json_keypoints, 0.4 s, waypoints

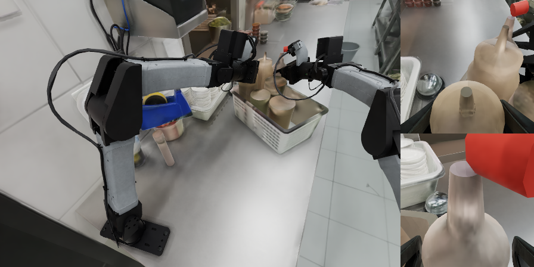R 659 -42 144, 59 74 -32, 78 -62 0, 82. L 536 70 214, 87 -23 -43, -26 -97 0, 54. Camera -80 4 549, 63 31 -71, 29 -95 -15
{"right": {"points": [588.1, -131.0, 183.0, 618.5, -10.1, 144.4, 698.7, -73.7, 144.3]}, "left": {"points": [431.3, 98.1, 265.8, 526.6, 34.5, 214.5, 545.5, 105.9, 214.2]}}

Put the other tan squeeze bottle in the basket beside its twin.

{"right": {"points": [587.6, -131.7, 186.7, 618.7, -11.0, 148.7, 698.4, -74.1, 149.3]}, "left": {"points": [434.4, 98.2, 253.4, 534.9, 54.2, 201.9, 543.6, 87.4, 202.1]}}
